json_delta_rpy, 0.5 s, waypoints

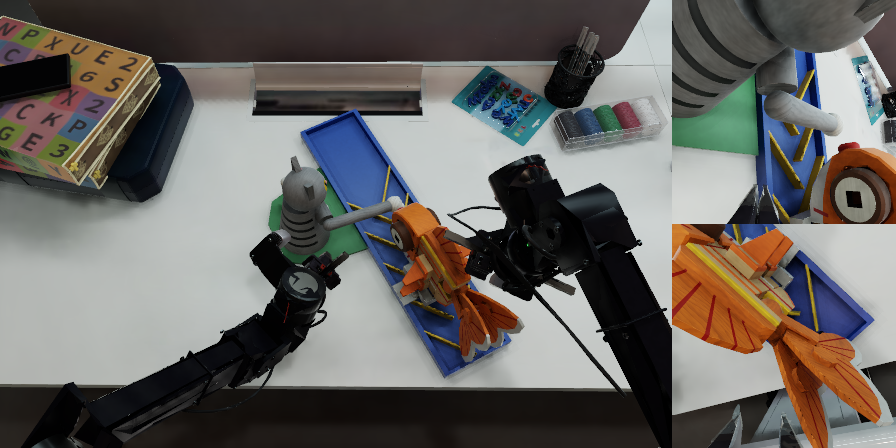R 295 -185 239, 20 14 -97, -37 -91 -20, 18. L 378 36 115, 83 -27 -49, 22 -64 73, 0. Camera 5 1 938, 47 2 -88, 0 -100 -2

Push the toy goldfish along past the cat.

{"right": {"position": {"x": -15.0, "y": -6.8, "z": -11.3}, "rotation": {"roll": 4.7, "pitch": 5.0, "yaw": -20.2}, "grip": 0.21}, "left": {"position": {"x": 24.7, "y": -47.1, "z": -35.5}, "rotation": {"roll": 1.0, "pitch": -10.5, "yaw": 13.0}}}
